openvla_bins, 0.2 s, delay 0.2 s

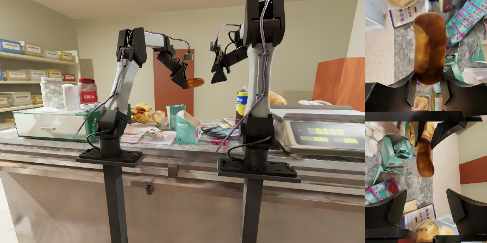R 152 -233 842, -80 30 52, 11 -78 62, 87. L 12 -199 904, 76 63 16, -17 43 -89, 45. Camera 243, 0 -97 -22

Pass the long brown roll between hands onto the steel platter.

128 128 128 128 128 128 255 128 127 128 128 129 128 111
